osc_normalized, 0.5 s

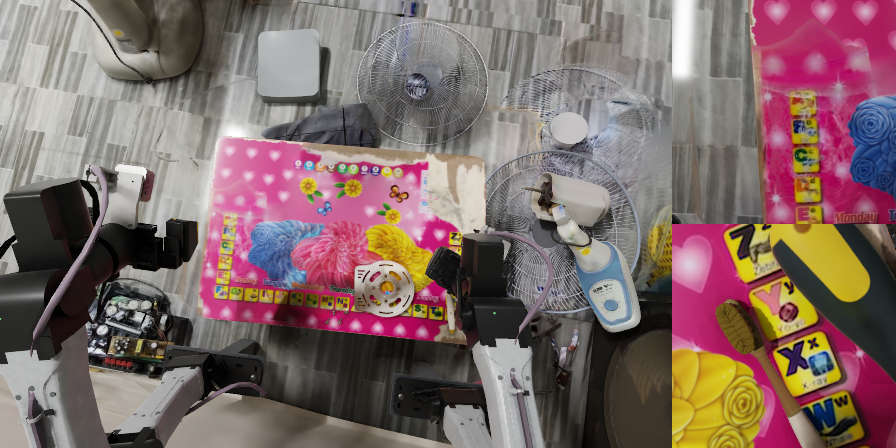R 265 -231 404, 31 -8 -95, -35 -93 -4, 72. L 272 276 609, 44 -3 -90, -3 -100 2, 94. Camera 224 -20 1219, 12 4 -99, 12 -99 -3

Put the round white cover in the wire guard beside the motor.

[-0.240, 0.394, -0.035, 0.001, -0.001, -0.145, -0.54, 0.000, 0.000, 0.000, 0.000, 0.000, 0.000, -1.00]
